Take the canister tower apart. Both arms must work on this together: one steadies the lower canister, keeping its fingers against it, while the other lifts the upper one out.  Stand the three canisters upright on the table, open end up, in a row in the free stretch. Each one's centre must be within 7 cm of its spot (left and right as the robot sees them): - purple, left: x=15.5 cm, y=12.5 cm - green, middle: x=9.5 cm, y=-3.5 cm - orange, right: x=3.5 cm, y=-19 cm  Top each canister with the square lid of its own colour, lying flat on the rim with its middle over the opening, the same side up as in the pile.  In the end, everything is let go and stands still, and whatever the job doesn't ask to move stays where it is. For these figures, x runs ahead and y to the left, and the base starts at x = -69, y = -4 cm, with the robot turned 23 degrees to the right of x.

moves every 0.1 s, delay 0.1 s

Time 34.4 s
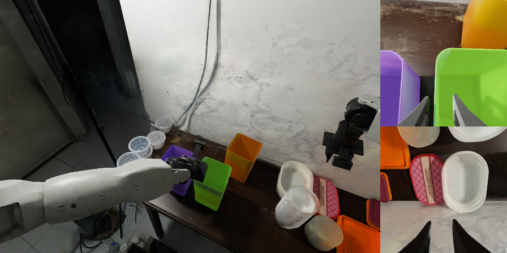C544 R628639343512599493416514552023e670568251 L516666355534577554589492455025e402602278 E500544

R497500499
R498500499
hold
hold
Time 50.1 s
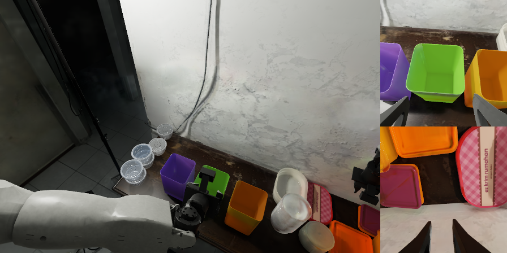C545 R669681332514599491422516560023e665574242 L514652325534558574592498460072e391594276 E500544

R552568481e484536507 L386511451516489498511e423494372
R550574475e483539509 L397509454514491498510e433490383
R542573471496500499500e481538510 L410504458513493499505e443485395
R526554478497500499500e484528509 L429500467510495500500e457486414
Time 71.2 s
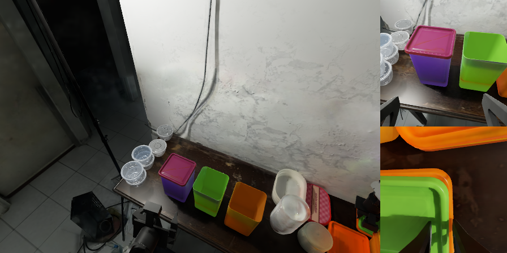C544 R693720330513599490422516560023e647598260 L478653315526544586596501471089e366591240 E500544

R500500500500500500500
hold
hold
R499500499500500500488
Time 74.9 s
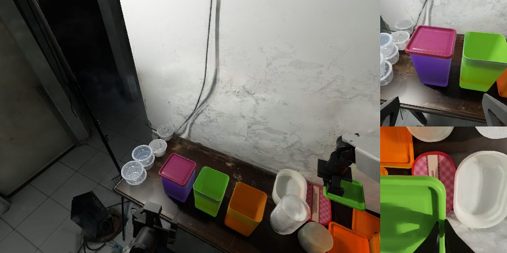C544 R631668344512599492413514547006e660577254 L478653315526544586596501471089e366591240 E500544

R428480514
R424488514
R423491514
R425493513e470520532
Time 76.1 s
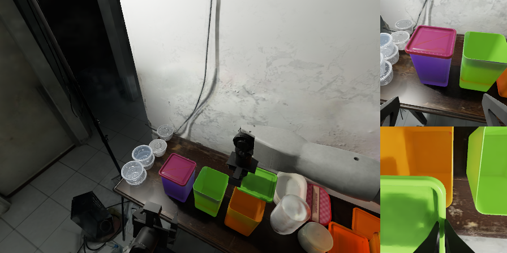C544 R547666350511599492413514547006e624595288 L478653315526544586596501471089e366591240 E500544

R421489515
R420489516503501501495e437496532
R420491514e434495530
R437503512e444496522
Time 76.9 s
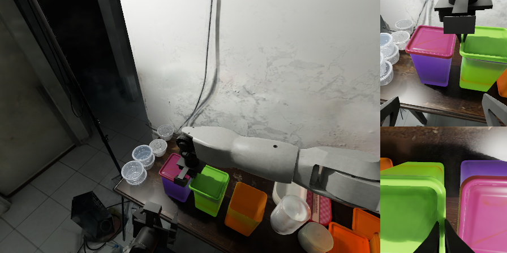C544 R504671354510599493412512546006e590596304 L478653315526544586596501471089e366591240 E500544

R505499507
R502494507
R502493507
R502493508
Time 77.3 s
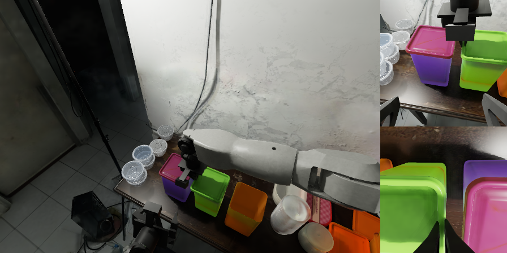C544 R505674354511599493413513547006e590597303 L478653315526544586596501471089e366591240 E500544

R502493508
R502495505
R501495504
R501496504
R501497503
R501498501
hold
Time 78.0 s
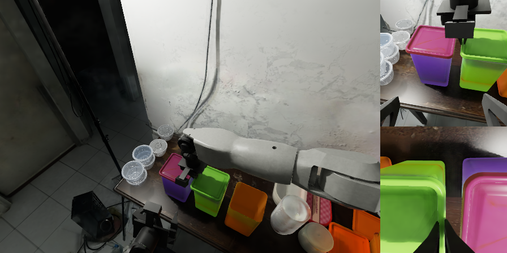C544 R505673355511599493413513547006e590597303 L478653315526544586596501471089e366591240 E500544

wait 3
R501500500
R502501500
R503503499
R503504499
R501502499500500500514
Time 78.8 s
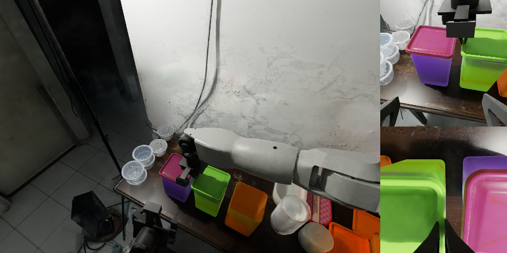C544 R506674356511599494413512547006e590597303 L478653315526544586596501471089e366591240 E500544

R500501499500500500508
R500500499499500500506
hold
hold
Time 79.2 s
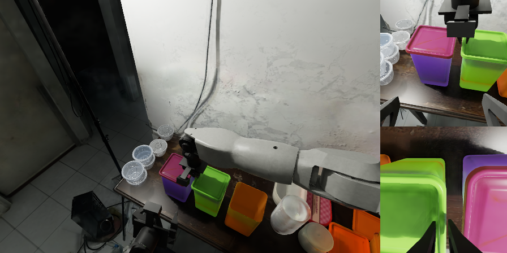C544 R506674356511599494413512548014e590597303 L478653315526544586596501471089e366591240 E500544

R499500498
R500490498500500500507
R501479499500500500507
R519471499500500500508
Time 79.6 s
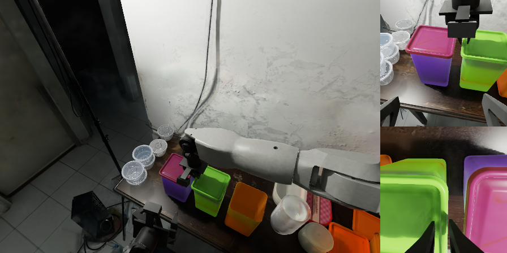C544 R506673355511599493413513547018e592596303 L478653315526544586596501471089e366591240 E500544

R537465502
R563471503e557473492
R578482501501503499500e565474485
R586491498500503498500
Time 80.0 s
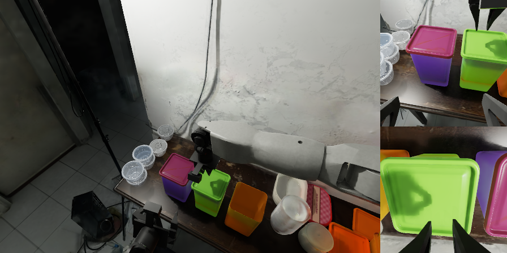C544 R519663354510599494413512547023e605591301 L478653315526544586596501471089e366591240 E500544

R589495496500503499500e566483470
R592498493499503499500e565484465
R596498493499503499500e564484460
R599498493499503499500e562483456
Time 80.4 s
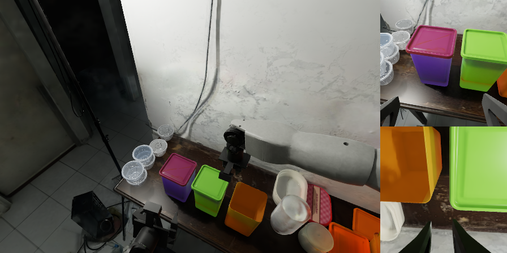C544 R546661353511599494414513549023e625585293 L478653315526544586596501471089e366591240 E500544

R602499491499503499500e559483453
R603499491499504498500e556483451
R604498492500504498500e552482450
R604498492500504498500e547482450
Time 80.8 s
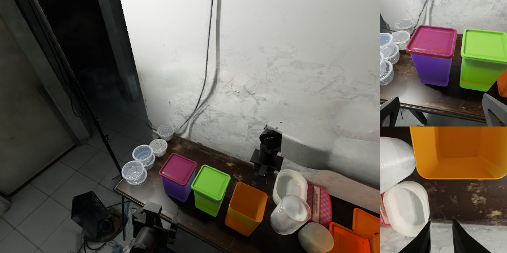C544 R576662350512599492415515550023e642581279 L478653315526544586596501471089e366591240 E500544

R602498491500504499500e541482452
R599498491499504499500e536483454
R596498492499504498500e529485459
R589502491500504498500
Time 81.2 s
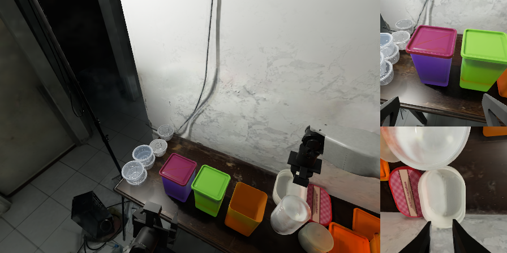C544 R610662347512599491416515553023e656576264 L478653315526544586596501471089e366591240 E500544

R579507491
R574516489
R573523489499502498500
R569536485498502498500
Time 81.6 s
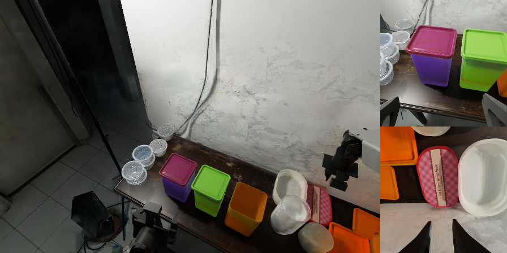C544 R640666345513599492418515555023e662573253 L478653315526544586596501471089e366591240 E500544

R564545483
R557552482
R553555482
R544556485
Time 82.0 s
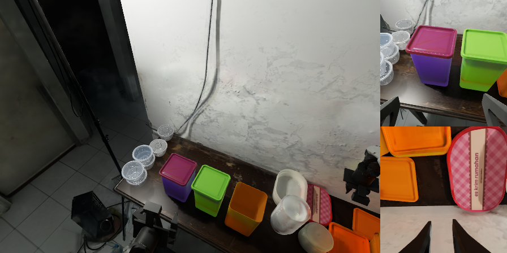C544 R666683340514599492419516556023e662576250 L478653315526544586596501471089e366591240 E500544

R538556486
R529551489
R523547490
R515535493e483525509
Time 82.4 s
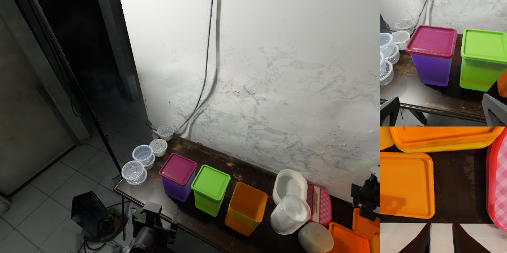C544 R681704335514599491419516556023e657585253 L478653315526544586596501471089e366591240 E500544

R509526495e486521506
R502514497
R499506497
R498499501
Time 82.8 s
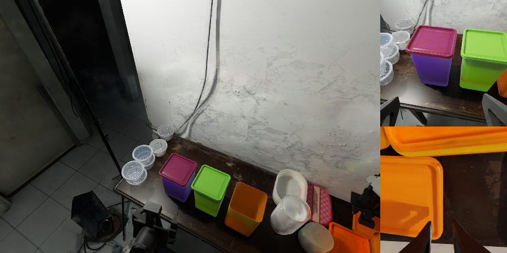C544 R685714332514598490419517556023e653593256 L478653315526544586596501471089e366591240 E500544

R500498502
R500498502
R500498502
R499498502
R499498502
R499498501
R500498501
R501498500
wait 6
R501501500
R502504499
R501504499
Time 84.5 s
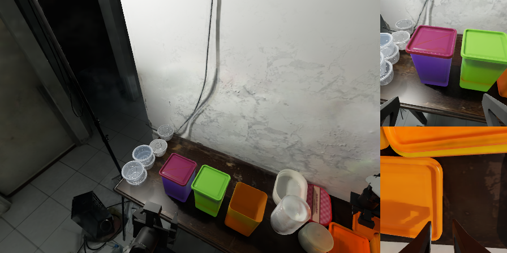C544 R685714332514598490419517556023e653593256 L478653315526544586596501471089e366591240 E500544

R500505498500501500500
R500507498
R500506497
R500507496
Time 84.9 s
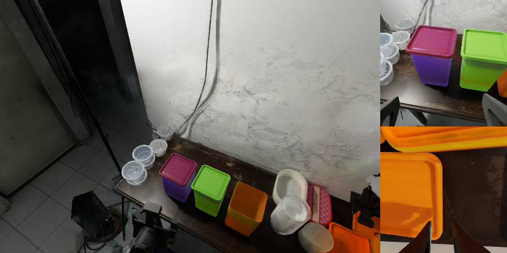C544 R686715333514599491419517557023e651594257 L478653315526544586596501471089e366591240 E500544

R501507497
R500506497
R499507497
R500508496
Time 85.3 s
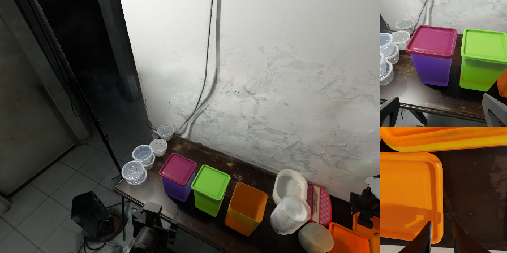C544 R686717333514599491419517557023e650595257 L478653315526544586596501471089e366591240 E500544

R499507496
R499507496
R500507497
R500507497
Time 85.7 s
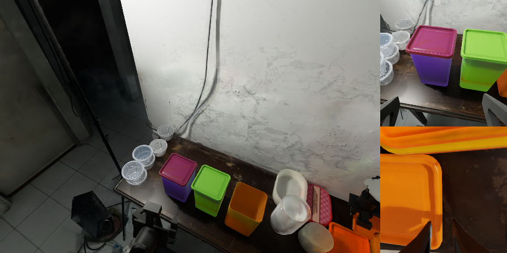C544 R686719333514599491419516557023e649597258 L478653315526544586596501471089e366591240 E500544

R499508496
R499507496
R499507496
R500507496
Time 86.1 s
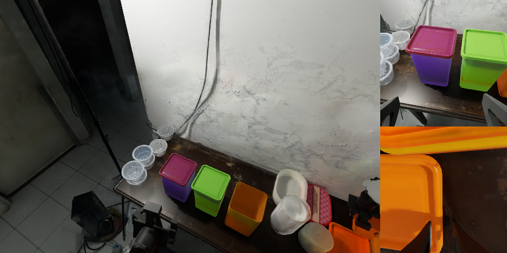C544 R686721332514599491419517557023e647598259 L478653315526544586596501471089e366591240 E500544

R500507496
R499507497
R499507497
R500500500
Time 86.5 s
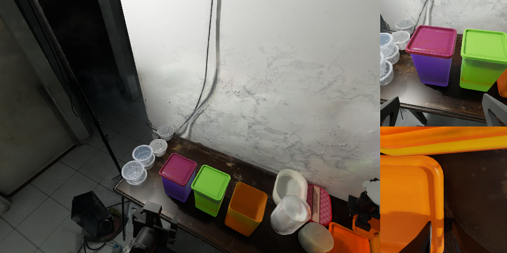C544 R687722332513599491420516557023e646600260 L478653315526544586596501471089e366591240 E500544

R500500500500500500500
hold
hold
R499500499500500500488
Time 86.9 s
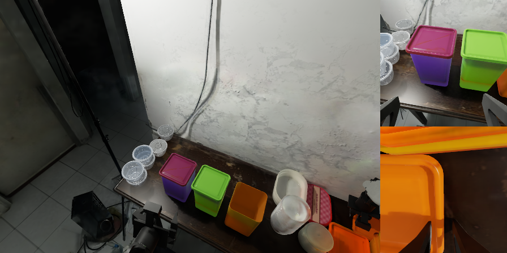C544 R687722332513599490420516557023e646600261 L478653315526544586596501471089e366591240 E500544

R499500499500500500488
R499500500500500500482
R498500500500500500488
R498500499500500500494
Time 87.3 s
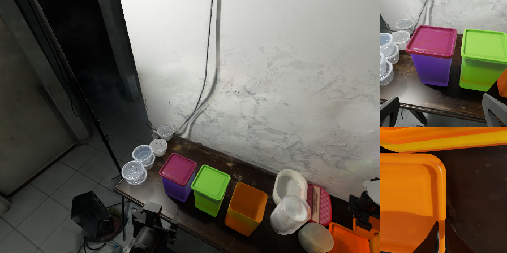C544 R688722332514599490420517557007e646600261 L478653315526544586596501471089e366591240 E500544

R499500499500500500494
R499500499500500501494
R499500498
hold
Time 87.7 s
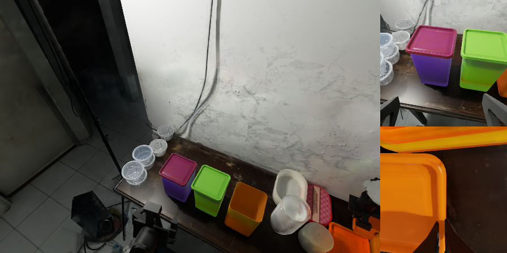C544 R688722332514599490420517557006e646600261 L478653315526544586596501471089e366591240 E500544

hold
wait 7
R496495500
R493490502
R489487507501497501494
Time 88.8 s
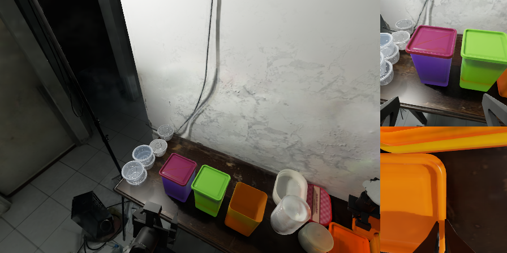C544 R687722332514599490419517557006e646599260 L478653315526544586596501471089e366591240 E500544

R489485512501494502494
R487483516501493502494
R485482520502493501494
R473483522502494501494
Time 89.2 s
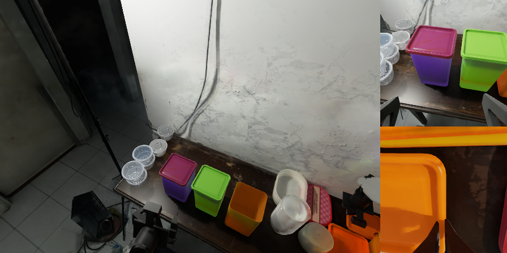C544 R679719336511599492415514551006e648597260 L478653315526544586596501471089e366591240 E500544

R464485523501496500494
R456484524
R454481526501499500494
R456462522
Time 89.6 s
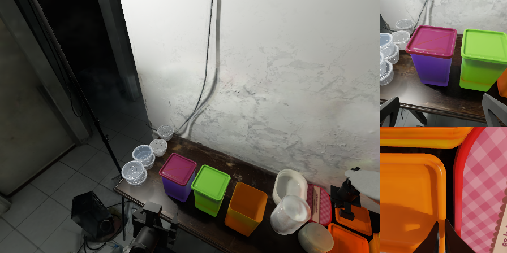C544 R666715343512599492413514547006e649594261 L478653315526544586596501471089e366591240 E500544

R462444516
R471429510
R487423507
R485424505
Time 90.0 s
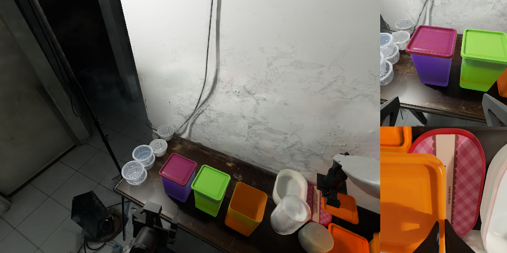C544 R648696347511599492412513545006e654587259 L478653315526544586596501471089e366591240 E500544

R477427505
R462435504
R453442503
R441459500
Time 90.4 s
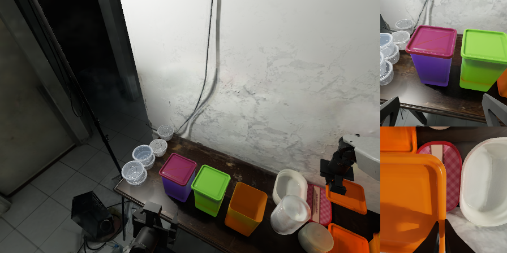C544 R637671348512599493413514547006e659577256 L478653315526544586596501471089e366591240 E500544

R435472498
R430486497
R426494496
R425498495
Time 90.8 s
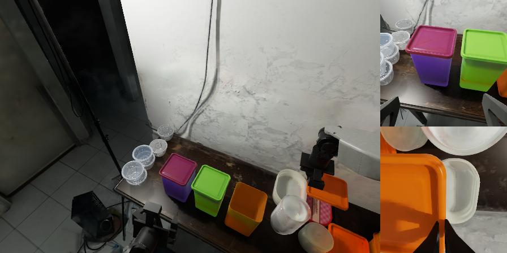C544 R612662347512599494413513547006e657577260 L478653315526544586596501471089e366591240 E500544

R426499494e477521524
R426500493e473523525
R424502492
R425501492
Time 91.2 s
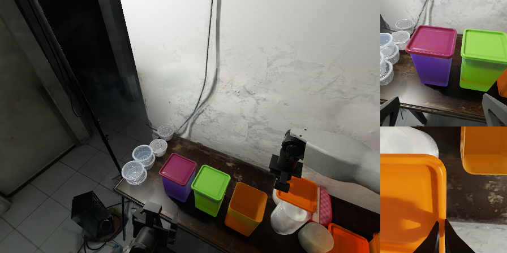C544 R583663344511599494413513548006e648585270 L478653315526544586596501471089e366591240 E500544

R425498495
R427499494
R430500494
R448510496
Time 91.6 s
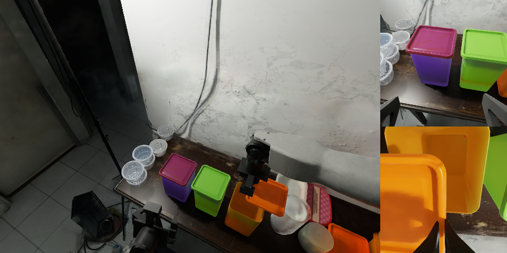C544 R555664342511599494413513547006e635592281 L478653315526544586596501471089e366591240 E500544

R466519498e476505517
R488522499e488499509
R502517502
R503503507
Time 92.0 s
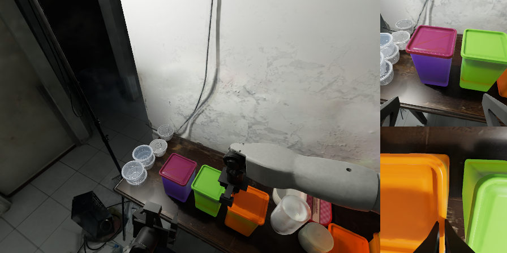C544 R542673338511599493412514545006e626596286 L478653315526544586596501471089e366591240 E500544

R502497507
R502495504
R501495504
R501495504
R501495504
R501496503
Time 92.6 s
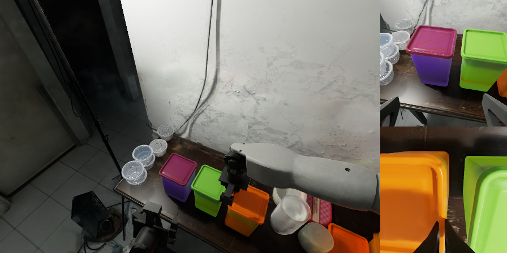C544 R543674339511599493412513546006e626596286 L478653315526544586596501471089e366591240 E500544

R501497501
R501498501
R501498501
R501499502
R501500503
R500501502
R500502501
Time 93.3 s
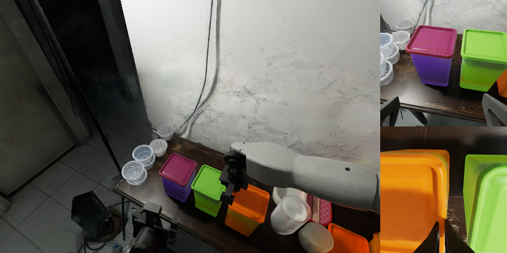C544 R543674340512599494412513546006e626596286 L478653315526544586596501471089e366591240 E500544

R499501500500500501514e500494503
R499501500500500501508e500494503
R500498500500500500506
R501499500
